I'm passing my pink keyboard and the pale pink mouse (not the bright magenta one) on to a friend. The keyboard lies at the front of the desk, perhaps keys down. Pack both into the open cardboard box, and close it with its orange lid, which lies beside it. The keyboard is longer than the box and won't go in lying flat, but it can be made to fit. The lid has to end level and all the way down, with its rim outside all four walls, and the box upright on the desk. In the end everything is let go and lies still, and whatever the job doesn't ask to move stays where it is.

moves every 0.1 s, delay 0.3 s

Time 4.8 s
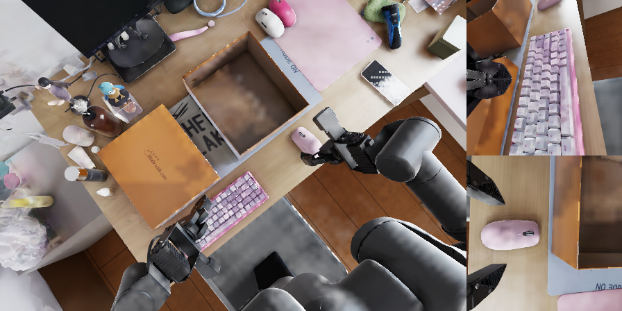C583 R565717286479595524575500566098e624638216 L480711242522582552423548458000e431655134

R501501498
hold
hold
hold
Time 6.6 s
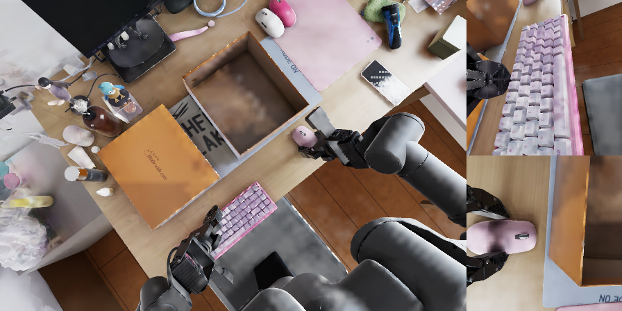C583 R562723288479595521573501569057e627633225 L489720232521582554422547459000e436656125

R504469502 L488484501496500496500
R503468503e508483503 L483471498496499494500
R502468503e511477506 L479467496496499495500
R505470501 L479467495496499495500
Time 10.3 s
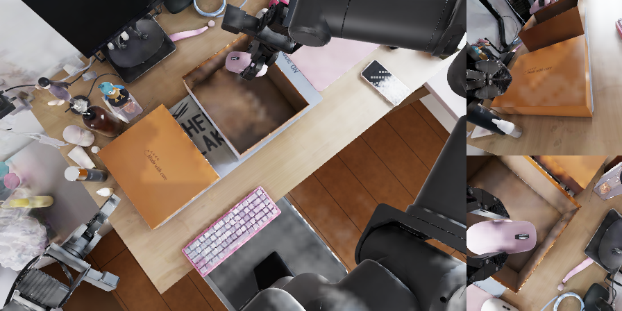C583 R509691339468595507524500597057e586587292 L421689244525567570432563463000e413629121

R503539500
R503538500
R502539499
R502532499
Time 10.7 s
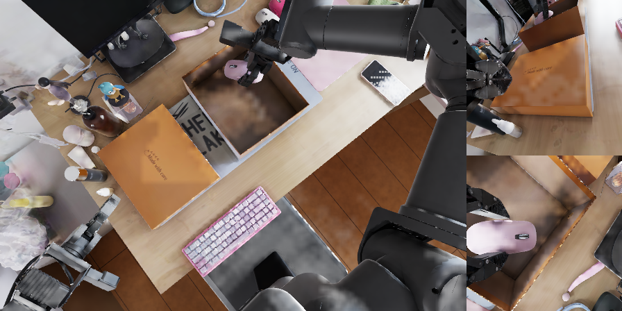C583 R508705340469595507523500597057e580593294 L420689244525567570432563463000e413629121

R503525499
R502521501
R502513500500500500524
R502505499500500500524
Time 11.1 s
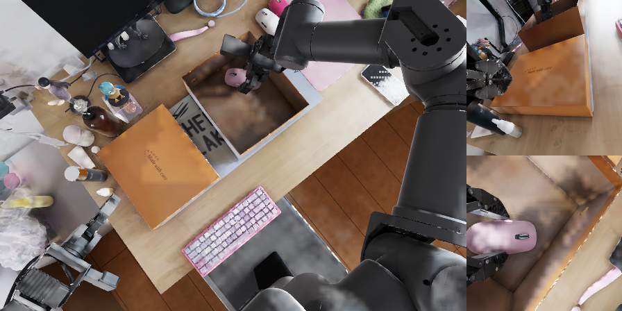C583 R508718340470595507523500597057e575599295 L420689244525567570432563463000e413629121

R501501501500500500521
R501500501500500500508
hold
hold
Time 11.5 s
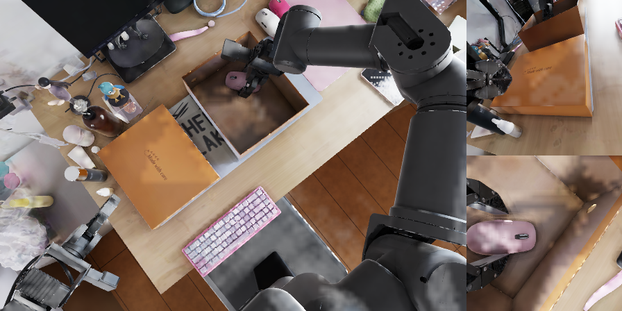C583 R508723340470595507523500597075e574602295 L421689244525567570432563463000e413629121

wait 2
R501488501
R501475501
R500465503
R501461502
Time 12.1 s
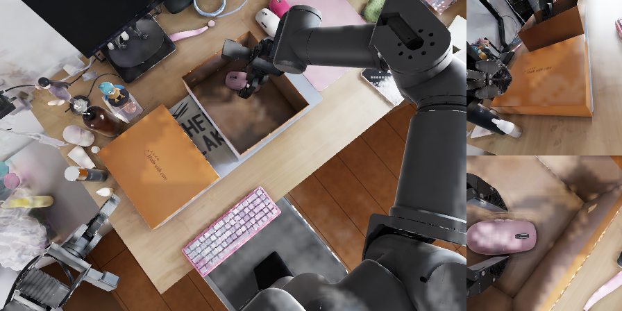C583 R508722340470595507522500597080e574601295 L421689243525567570432563463000e413629121

R501469502
R500469502
R502469500
R501468502
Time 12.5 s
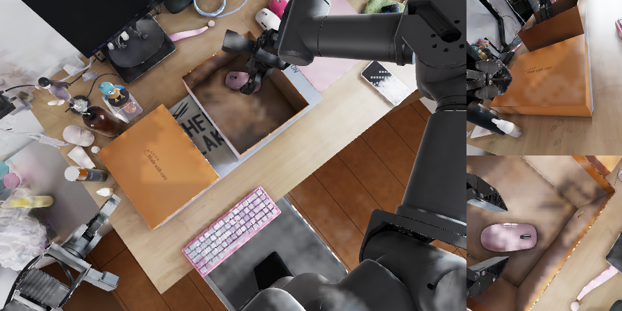C583 R509710339470595507522500597080e579595295 L421689243525567570432563463000e413629121

R500480502
R500484502
R501484500
R500483501
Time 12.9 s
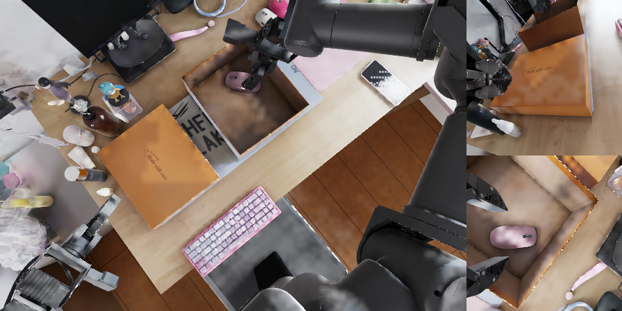C583 R510700339470595507522500597080e584591293 L421689243525567570432563463000e413629121

R500486501
R501489501
R500490502
R500490501
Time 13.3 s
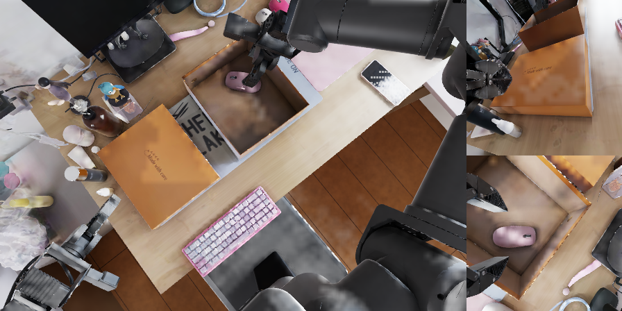C583 R511694339470595507522500597080e586589292 L421689243525567570432563463000e413629121

R500491501
R500491501
R500493501
R500496502
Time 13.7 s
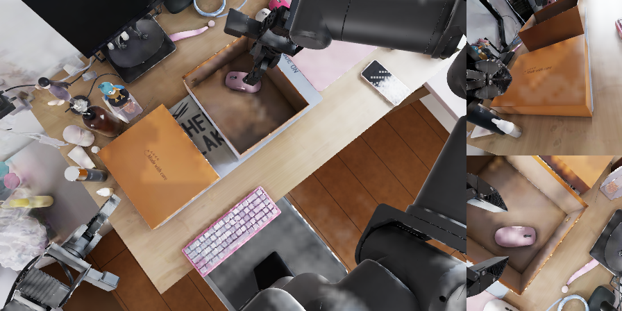C583 R511691339470595507522500597080e587588292 L421689243525567570432563463000e413629121

R500498501
hold
hold
hold
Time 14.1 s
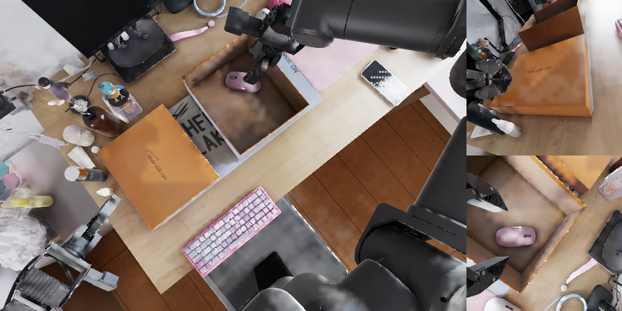C583 R511689339470595507522500597080e590588291 L421689243525567570432563463000e413629121

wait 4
R504499487502497508500
R508499474504494515500
R514502466503494517500
R511501463504494517500
R511500462506495516500
R511501461506495515500
R508503471504497510500
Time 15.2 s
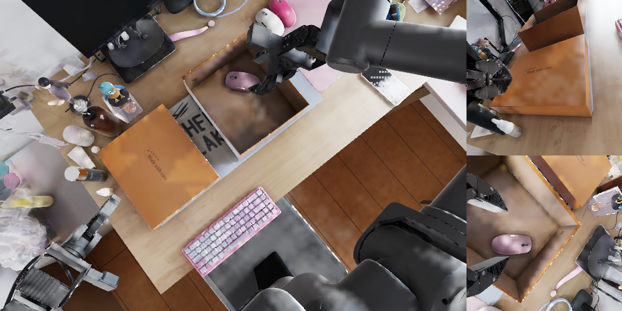C583 R514688330451586510514497599080e607595281 L421689243525567570432563463000e413629121

R510505471505498508500
R510503467508497509500
R513507463506498508500
R513508464507499505500
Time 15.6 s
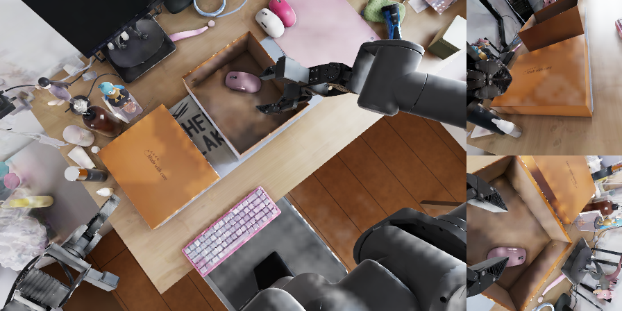C583 R517687318434574514509489599080e624604263 L421689243525567570432563463000e413629121

R514509464509499504500
R515510461508498504500e512503456
R511509472504499502500e507503470
R511509475505499501500
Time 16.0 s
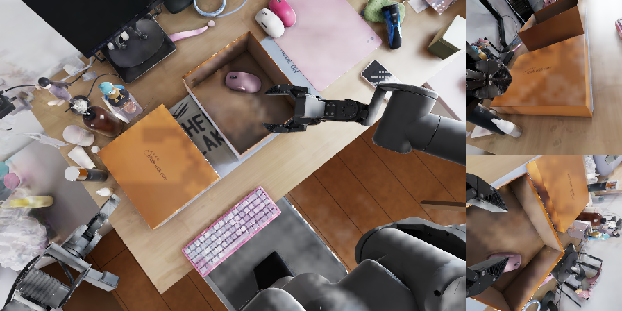C583 R521687306426564522508475597080e632608246 L421689243525567570432563463000e413629121

R512509470509497501500
R516516463508498500500
R511512474504499500500
R511513474504498499500
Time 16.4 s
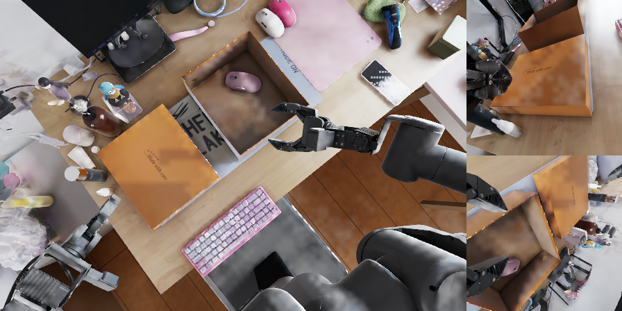C583 R526689295423558528506463593080e635608234 L421689243525567570432563463000e413629121

R513513471509497499500
R516517464509497499500
R512513474504498499500
R511513475504498498500e500500485
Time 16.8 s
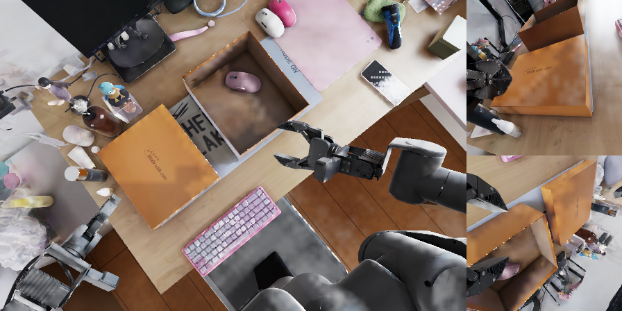C583 R530693284422554532503452588080e637606226 L421689243525567570432563463000e413629121

R512513471509496498500e500501483
R514517466509496499500
R510513476505497499500
R509512475505497499500
